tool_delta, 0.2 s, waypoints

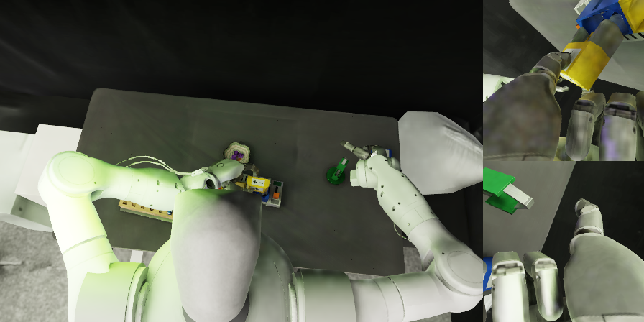R 386 1062 440, -48 74 47, -85 -53 -2, 91, tips -64 -37 200, -65 -146 199, -29 -73 101, -9 -77 96, 10 -85 87. L 50 1049 319, 63 77 -11, 18 0 98, 30, tips -46 77 196, -46 117 195, -23 80 98, -2 81 92, 15 86 84. Camera 1199, 1 94 35, 100 -1 0

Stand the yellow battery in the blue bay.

R500425484533505494502t500500500i500500500 L499501500500500500470t500500500i500499500
